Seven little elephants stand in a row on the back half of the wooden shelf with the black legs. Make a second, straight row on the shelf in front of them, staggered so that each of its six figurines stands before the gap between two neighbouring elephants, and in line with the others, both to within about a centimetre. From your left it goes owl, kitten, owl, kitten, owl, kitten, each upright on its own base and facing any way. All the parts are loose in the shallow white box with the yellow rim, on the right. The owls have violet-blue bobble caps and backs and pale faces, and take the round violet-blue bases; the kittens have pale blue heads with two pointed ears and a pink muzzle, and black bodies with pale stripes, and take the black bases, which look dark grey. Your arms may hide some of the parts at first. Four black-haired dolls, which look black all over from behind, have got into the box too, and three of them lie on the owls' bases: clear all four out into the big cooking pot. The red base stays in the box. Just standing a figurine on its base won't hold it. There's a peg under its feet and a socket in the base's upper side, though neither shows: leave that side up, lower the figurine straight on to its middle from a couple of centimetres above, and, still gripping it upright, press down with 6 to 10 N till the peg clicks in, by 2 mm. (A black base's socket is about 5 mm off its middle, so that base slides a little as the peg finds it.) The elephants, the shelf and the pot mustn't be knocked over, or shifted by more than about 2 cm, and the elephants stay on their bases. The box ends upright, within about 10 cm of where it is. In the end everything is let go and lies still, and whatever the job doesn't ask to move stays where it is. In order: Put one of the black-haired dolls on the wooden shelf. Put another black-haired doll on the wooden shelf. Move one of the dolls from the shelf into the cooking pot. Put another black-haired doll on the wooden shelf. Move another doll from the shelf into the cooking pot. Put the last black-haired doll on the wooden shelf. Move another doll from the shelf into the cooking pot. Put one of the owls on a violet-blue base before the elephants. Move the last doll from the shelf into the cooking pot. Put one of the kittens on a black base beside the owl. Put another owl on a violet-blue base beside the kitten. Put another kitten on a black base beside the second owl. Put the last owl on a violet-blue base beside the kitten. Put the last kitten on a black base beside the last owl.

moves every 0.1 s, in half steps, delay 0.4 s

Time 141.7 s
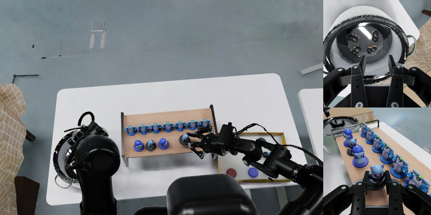C564 R515769345418542540457503410031e610712285 L412771326474596502435484426045e453659296

R480506497500490500490
R486508499500492500490
R488510497500492502490
R492510500502494502490
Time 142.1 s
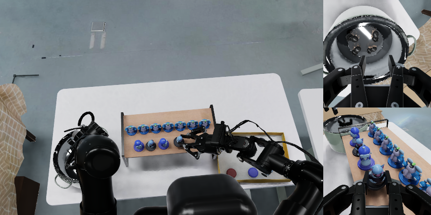C564 R509772344415542532466502406031e606714289 L412771326474596502435484426045e453659296

R494512500
R496516498
R498516498
R498510498
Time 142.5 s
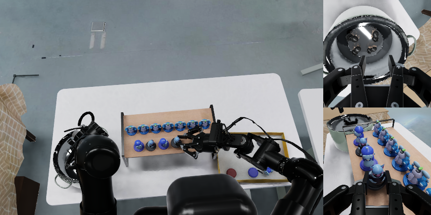C564 R507773344413541527471503404031e603716291 L412771326474596502435484426045e453659296

R498504498
hold
hold
R498502498498498500514
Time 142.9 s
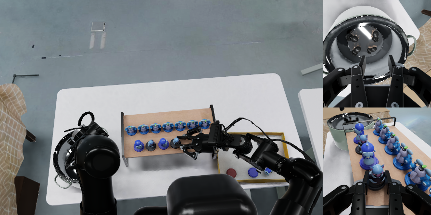C564 R507776344413541527472503404031e602717291 L412771326474596502435484426045e453659296

R500500500500500500513
R500500500500500500509
hold
hold
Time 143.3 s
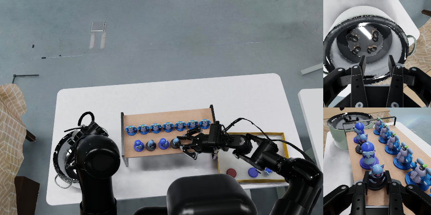C564 R506776344413541526472503404032e602718291 L412771326474596502435484426045e453659296

hold
hold
R514478497
R526456493498502500500
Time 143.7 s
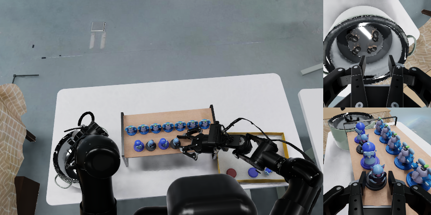C564 R506776344413541526473502404042e602717291 L412771326474596502435484426045e453659296

R538448492496508498500
R545452488492514498500
R551468482486520497500
R555482478484524495500
R557492474480528495500
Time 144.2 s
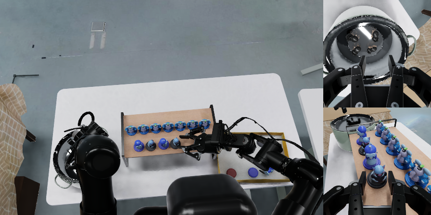C564 R510771342413542526471500404042e605714289 L412771326474596502435484426045e453659296

R557496472478530495500
R557500470478530495500
R557498470478530495500
R557500470478530495500
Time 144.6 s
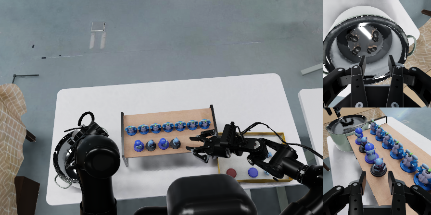C564 R519766338419547534457491410042e614707281 L412771326474596502435484426045e453659296

R557498470478530495500
R557502472478530495500
R557506478478530495500
R557512482478528495500
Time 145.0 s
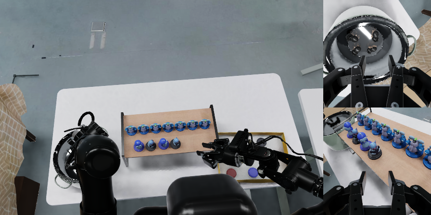C564 R530766332429556542438478424042e620701271 L412771326474596502435484426045e453659296

R557516488478528495500
R556522494478530495500
R554528496478530495500
R554530494478528495500
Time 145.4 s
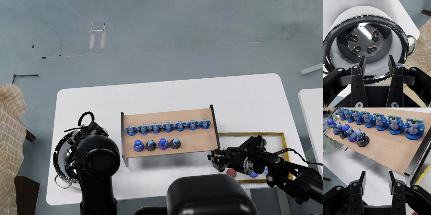C564 R542767326440566546423469444042e623696262 L412771326474596502435484426045e453659296

R556530496476528495500
R558530497476530495500
R556528498478530493500
R554528498478530493505
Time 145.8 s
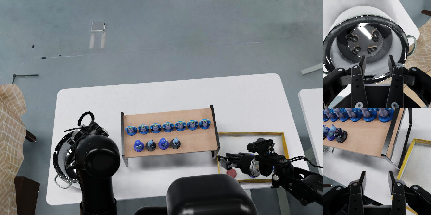C564 R553772325452575546413464468042e624694258 L412771326474596502435484426045e453659296

R554528498478528495505
R554528498478528495500
R554528500478528495500
R550528498478528497500
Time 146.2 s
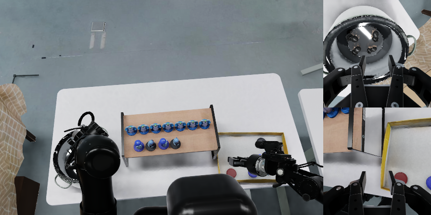C564 R564778324465584541407464495043e624694258 L412771326474596502435484426045e453659296

R552528498478528495500
R552528498478528495500
R550528500478528495500
R552528498476528495500
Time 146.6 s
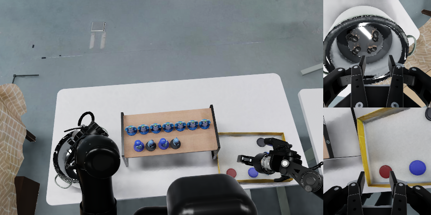C564 R576784323475591532408468521047e624694259 L412771326474596502435484426045e453659296

R550528498476528495500
R550528500478528495500e486494537
R550528500478528497500e482490543
R551518514484526495500
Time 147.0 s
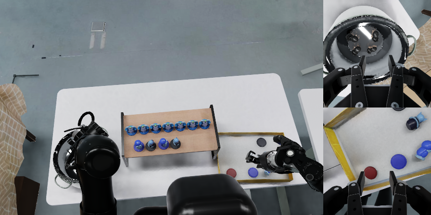C564 R587790322484597521414476545047e623696262 L412771326474596502435484426045e453659296

R546518512484522495500
R534518503486516497500
R526510509492510498500
R524512505494508498500
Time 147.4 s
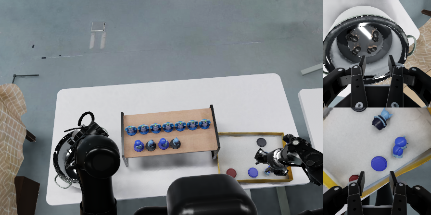C564 R598797320490599506426489566047e621696269 L412771326474596502435484426045e453659296

R522510503494506498500
R516510499494506500500e485494523
R512508503496504498500e483492523
R508502510498502498500
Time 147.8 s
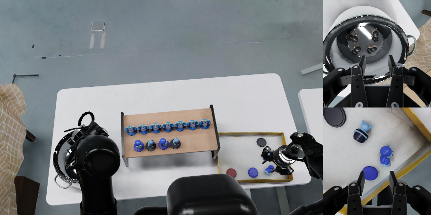C564 R606800321492600498434496575047e617696275 L412771326474596502435484426045e453659296

R506502508498504500500
R512506501496504500500
R512508495496504500500e483496521
R508506496e485492517
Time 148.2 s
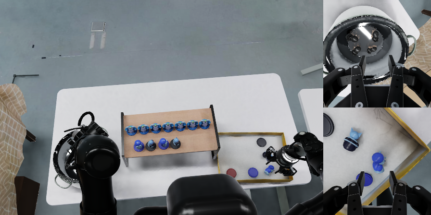C564 R609802320493600494438500578047e615695279 L412771326474596502435484426045e453659296

R497496512
R494498508
R496498504
R498498502
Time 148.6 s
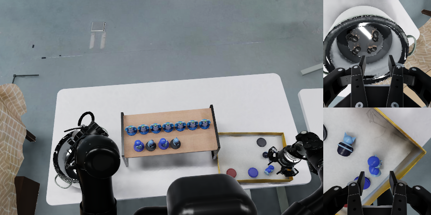C564 R612804319493599492441502581047e613696282 L412771326474596502435484426045e453659296

R498498502
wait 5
R498518500
R498536500
R498548494
R498550492e477526527
R498540494e477518527
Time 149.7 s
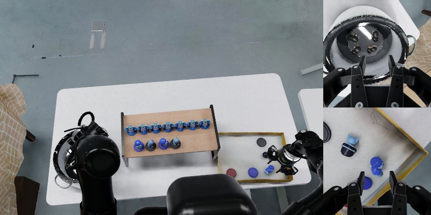C564 R611804321493599493440502580047e612696283 L412771326474596502435484426045e453659296

R498526498
R498512500498498500466
R502506494498500498466
R502504496500500498477
